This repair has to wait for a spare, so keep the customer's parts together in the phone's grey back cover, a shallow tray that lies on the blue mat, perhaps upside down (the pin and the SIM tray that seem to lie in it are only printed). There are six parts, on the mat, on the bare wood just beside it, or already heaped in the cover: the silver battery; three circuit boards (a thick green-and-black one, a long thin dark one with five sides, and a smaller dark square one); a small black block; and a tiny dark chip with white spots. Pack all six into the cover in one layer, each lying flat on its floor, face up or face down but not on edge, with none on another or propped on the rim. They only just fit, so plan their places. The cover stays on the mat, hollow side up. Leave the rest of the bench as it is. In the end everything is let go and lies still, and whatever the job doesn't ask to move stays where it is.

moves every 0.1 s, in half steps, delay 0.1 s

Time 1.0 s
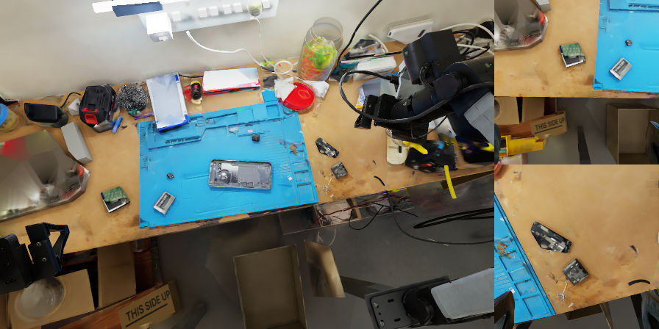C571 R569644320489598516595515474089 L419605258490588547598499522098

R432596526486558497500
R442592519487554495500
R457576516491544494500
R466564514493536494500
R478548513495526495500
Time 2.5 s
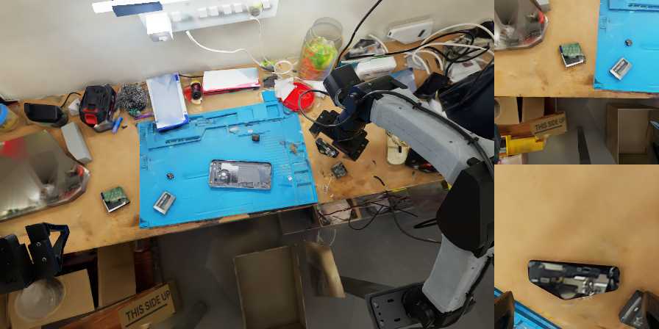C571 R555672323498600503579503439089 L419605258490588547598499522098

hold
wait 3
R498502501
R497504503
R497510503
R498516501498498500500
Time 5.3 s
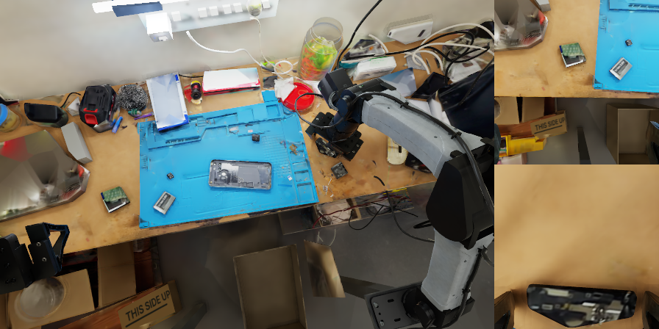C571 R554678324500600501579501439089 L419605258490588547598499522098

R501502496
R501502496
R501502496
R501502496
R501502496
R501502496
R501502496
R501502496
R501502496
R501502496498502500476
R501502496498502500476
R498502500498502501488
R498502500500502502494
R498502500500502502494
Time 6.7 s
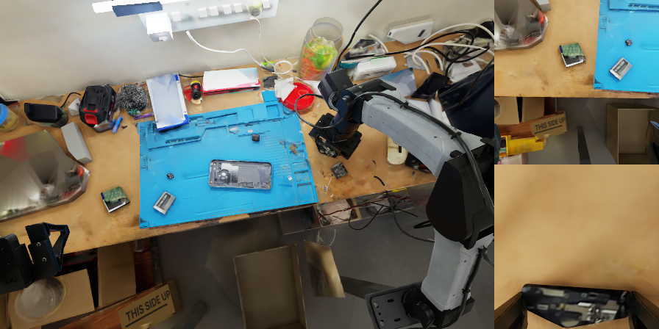C571 R555678324500600501580500439071 L419605258490588547598499522098

R498502500500502500494
R498492501501502502504
R497482505503502503500
R496472507507502504500
R496462509509502504500
R490440514515500506500
R485418517520498509500
R452402519522488510500
R419394519524476510500
R377406513520462509500
R357420502517452508500
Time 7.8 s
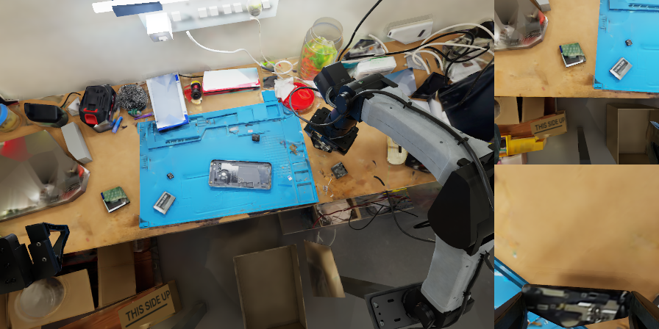C571 R544668325495600508584508447071 L419605258490588547598499522098

R353450488511448505500
R359480471504446501500
R368494459500448498500
R373496454502450500500
R390500454502454500500
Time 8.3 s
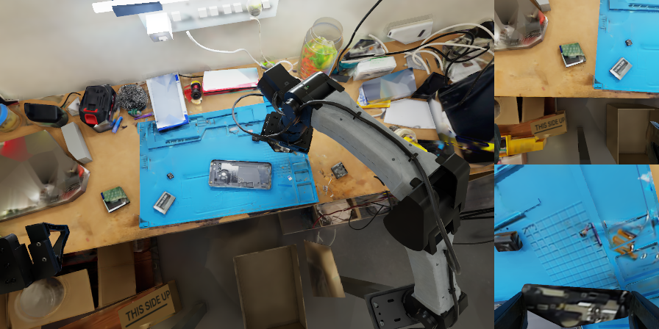C571 R518665319492599507597509476071 L419605258490588547598499522098

R404506454500458498500
R431518462499468496500
R448526469497474495500
R472526481497484495500
R485524492499490498500
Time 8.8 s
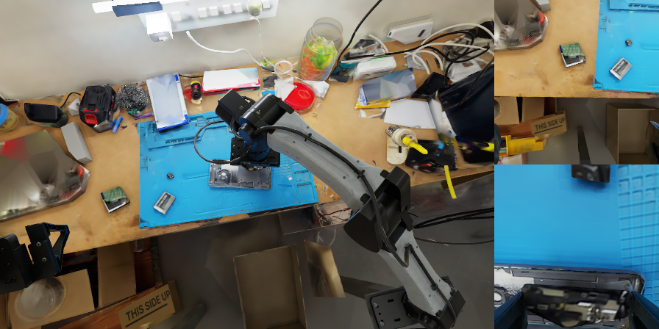C571 R502672309495600501600505498071 L419605258490588547598499522098

R494506500
R496492501
R494490500
R496490501
R496490501
R494490500
R496490501
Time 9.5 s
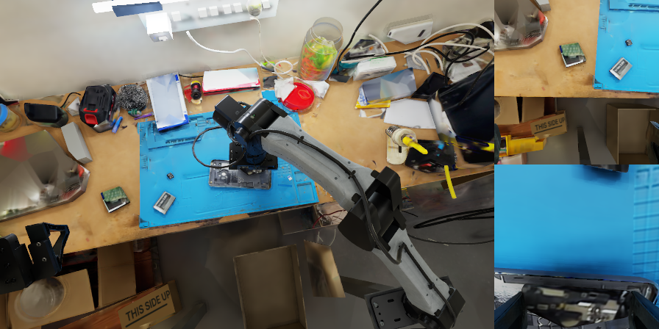C571 R502675308497600499600503500071 L419605258490588547598499522098

R496492501
R496492501
R496492501
R496492501
R497492503
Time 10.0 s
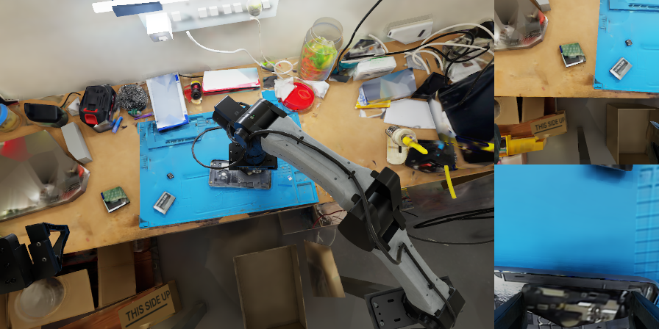C571 R501675308497600499600503501071 L419605258490588547598499522098

R497492503
R497492503
R499492504
R499492504
R499492504
R499492504
R499494504
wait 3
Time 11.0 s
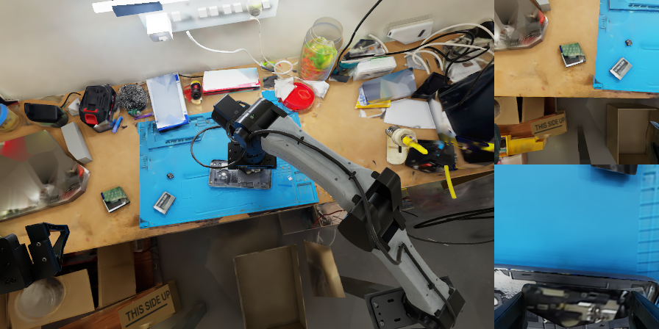C571 R501674309496600500600504502071 L419605258490588547598499522098

hold
R500504500
R500508498498498500500
R500512498
R500516498
R500518498497498497500
R503520497
R503522497
R506528493495500495500
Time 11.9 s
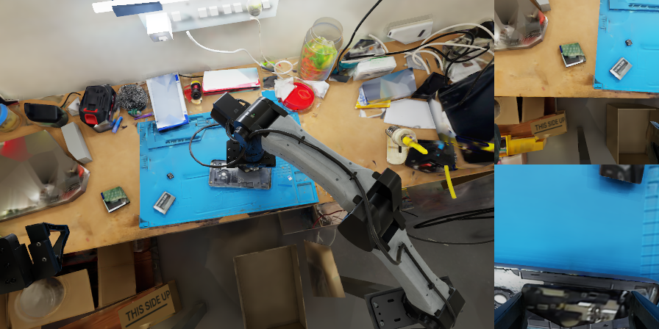C571 R500673310494600502600506503071 L419605258490588547598499522098

R506530491493500494500
R508530492493500494500
R508530492493500494500
R508528492493500494500
R508526494493500494500
R503518495
R501506496
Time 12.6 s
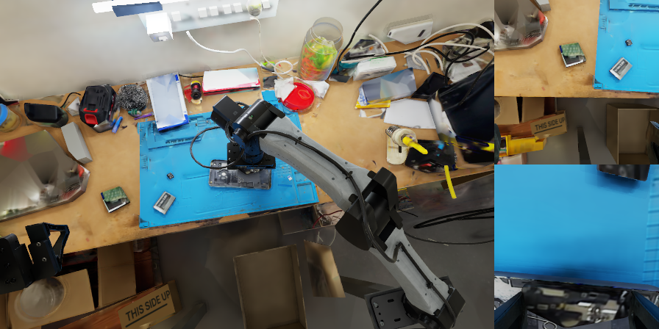C571 R500676309496600500600504503071 L419605258490588547598499522098

R498496501
hold
R498496501
R498496501
R498496501
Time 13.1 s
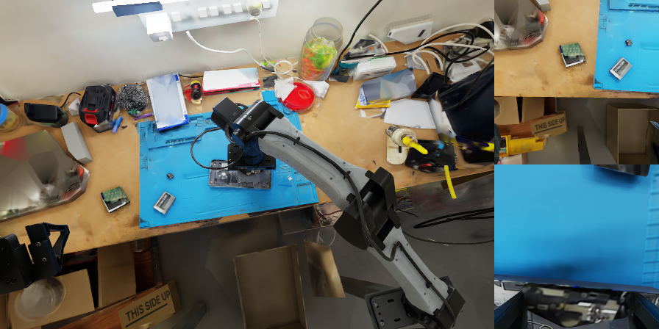C571 R501676309497600499600503503071 L419605258490588547598499522098

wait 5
R503500503502500499500
R506500508505502497500
R508500508505502495500
R510500509506502493500
R510500511507500496500
R508500510507500496500
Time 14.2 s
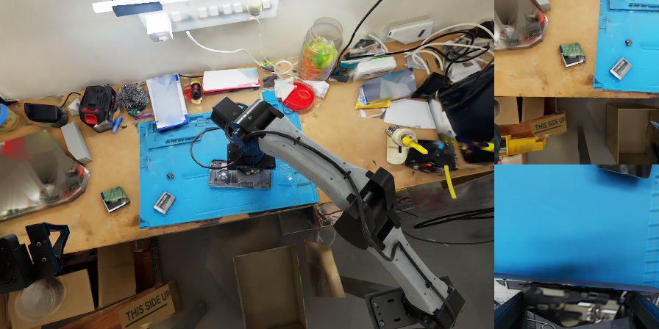C571 R500676309497600499600503503071 L419605258490588547598499522098

R509502506505500495500
R509502506505502495500
R509502506505502495500
R507502504
R506498501
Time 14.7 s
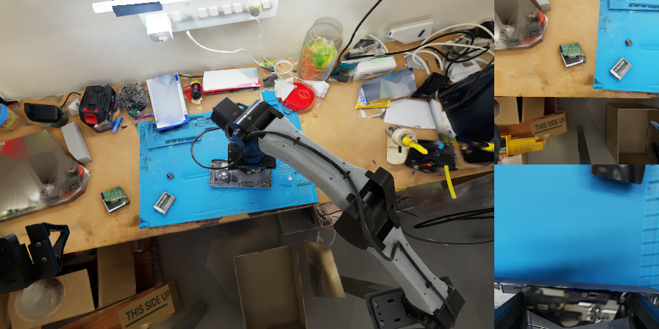C571 R501677309498600500600502503071 L419605258490588547598499522098

R504496501
R504496501
R504496501
R504496501
hold
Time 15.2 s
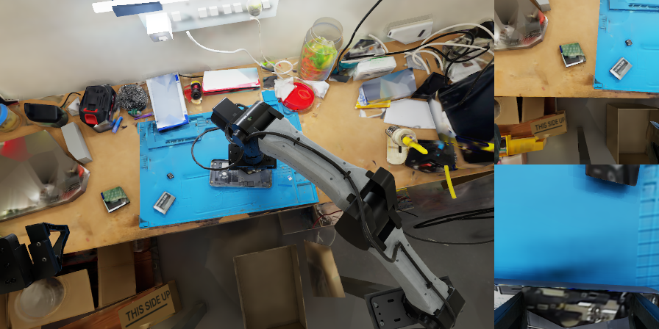C571 R502677310499600502600501502071 L419605258490588547598499522098

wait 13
R498496501500496502500
R497496505501494502500
R495496505503494503500
R494496507503494503500
R495496505
R495496505
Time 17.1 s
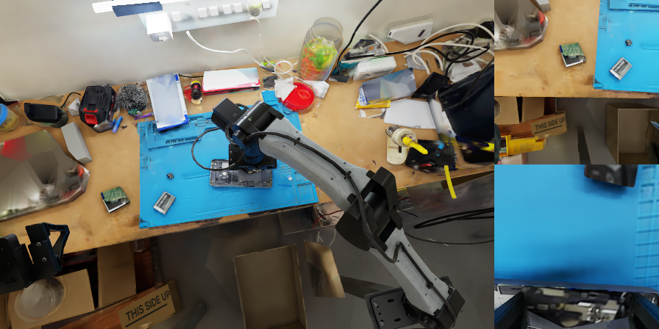C571 R502677310499600502600501503071 L419605258490588547598499522098

R495496505
R497496505
R497496505
R497496503
R498496501
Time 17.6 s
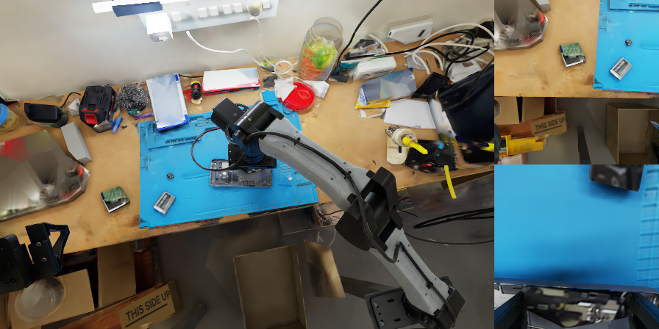C571 R501677310499600503600501505071 L419605258490588547598499522098

R498496501
R498496501
R499496504
R499496504
R498496501
R498496501
R498496501
R500496502
R498496501
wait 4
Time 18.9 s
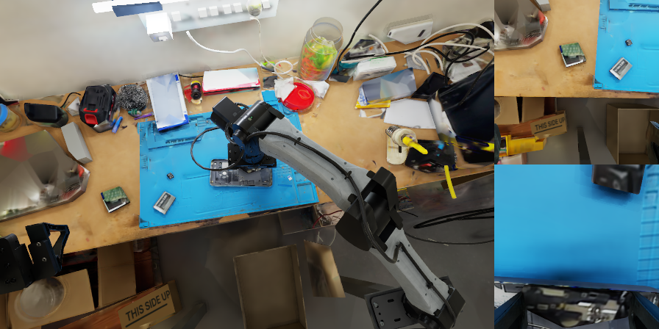C571 R501676310498600503600502505071 L419605258490588547598499522098

hold
R500500500500500500514 L496510509499498498500
R500500500500500498505 L491518520497496497500
R500492502502500500500 L483546543489492493500
R500486502 L477570558484488490500
R502482499501500502500 L473598567477482486472
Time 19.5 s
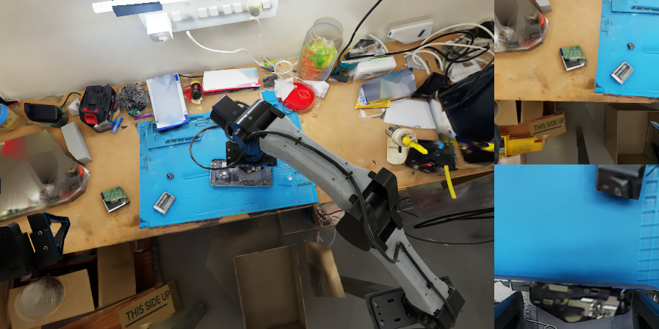C571 R501675311497600505600503505076 L417608262491589545597498523098

R500476502 L474610570475480485472
R508466500503498503500 L477618568474476487488
R513458505505498505500 L480622563476476488500
R551446509503490503500 L485626554476474490500
R584444517504484499500 L488630547475474492500
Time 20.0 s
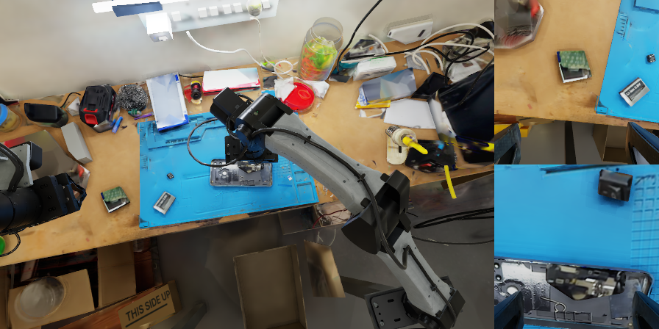C571 R501664312492599510599508507076 L411634279497596528593493536071

R624452516503480495500 L495630538475474494500
R640462510503474495500 L497628530477474494500
R647472489502470492500 L499618520478478497500
R646476475502466490500 L501608513480480497500
R640484459504466491500 L503592505480484499500
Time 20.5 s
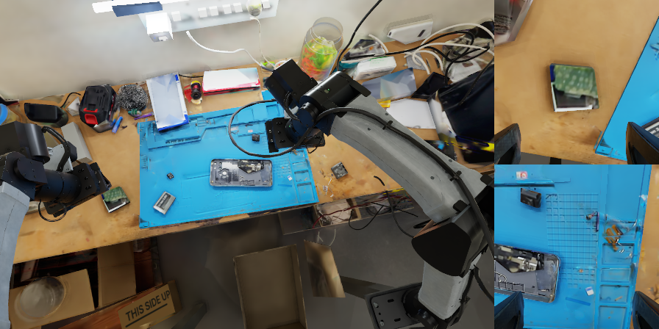C571 R529650315490598516598507519076 L410659287499599514587495549071

R634488451506466493500 L502582499482486500500
R621496444506468493500 L501566494484490500500
R607502442506470493500 L502556490486492499500
R586512443504472493500 L502536490490496500500
R571518446503476495500 L502524492494498500500
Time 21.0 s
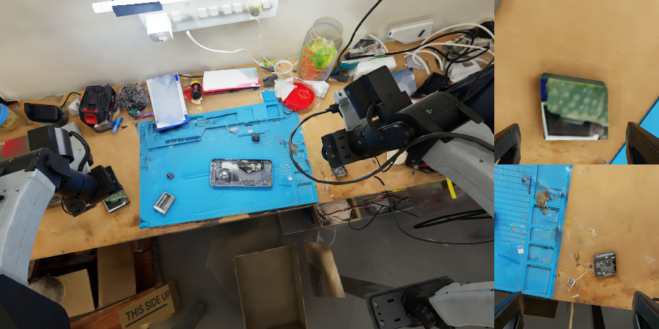C571 R552643307489596524594503533076 L411670287500600505584497553071

R547534458496482493500 L501514494
R531546468489486493500 L501512494
R513550481487490495500 L501512496
R508544483486494497500 L501512496
R503536486488496497500 L501510496
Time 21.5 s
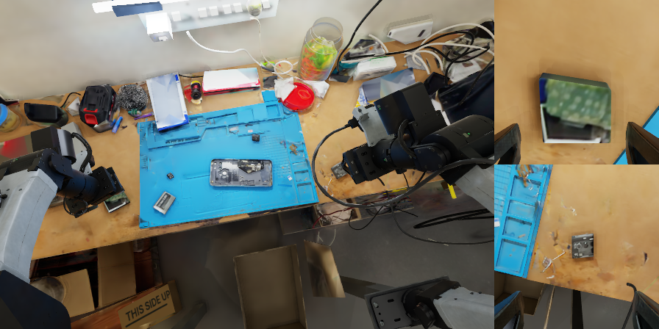C571 R560643302489596527591499541076 L411671286500600504584498554071

R501534488488498499500 L501508496
R501534488488500499500 L499504498
R501534488488500499500
R500530490490500500500
R500524494492500500500
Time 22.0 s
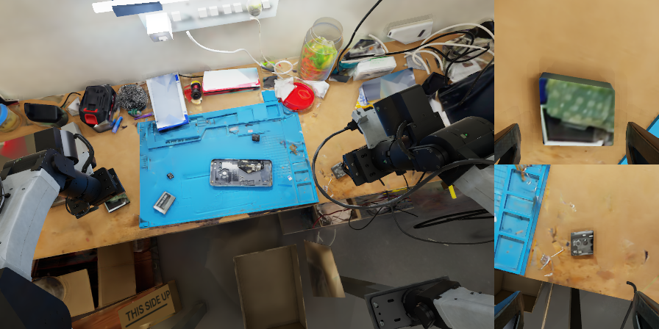C571 R561645301490596525591498542076 L411673286500600503584499554071

R499518496494500500500
R499510498
R498504500
hold
hold
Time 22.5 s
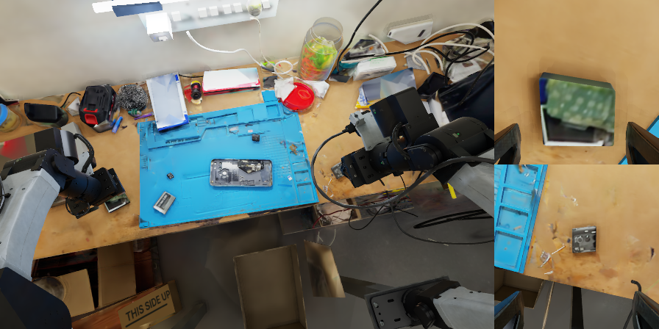C571 R561647301490597522591500542076 L411673286500600503584499554071

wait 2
L504502501
L505504503501498496500
L505508503
L507512504499498496500
L506514501
L506516501497500495500
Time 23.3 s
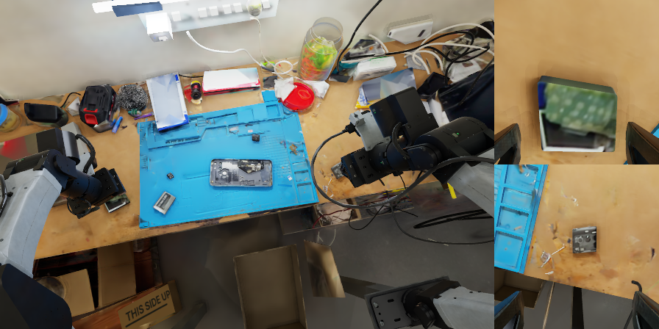C571 R561647301490597522591500542076 L411675286500600502584499555071

L506510501
L505510503
L505508505
L505506505
L506504501
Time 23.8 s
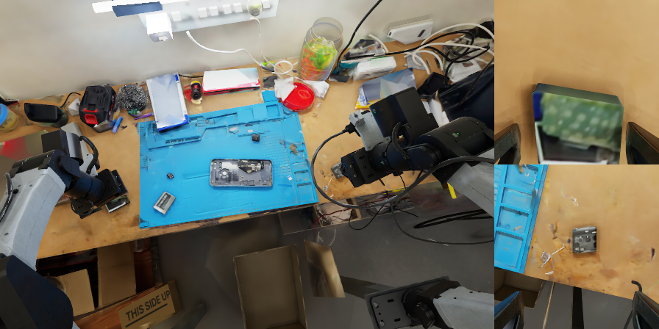C571 R561647301490597522591500542076 L411677286500600500584499555071

L506502501
L506500501
L506500501
L506500501
L503498503
L503498503
hold
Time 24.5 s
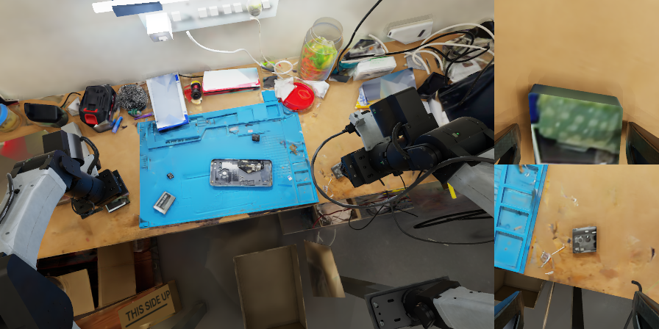C571 R561647301490597522591500542076 L412678286502600501584498555071

hold
L500496502
L500494502
L500494502
L500494502
L500494502
L500494502
L500494502
L499494504
L497494503
L497496503
L497494503
L497494503
L497494503
L497496503
L497496503
L499496504
L500496502
hold
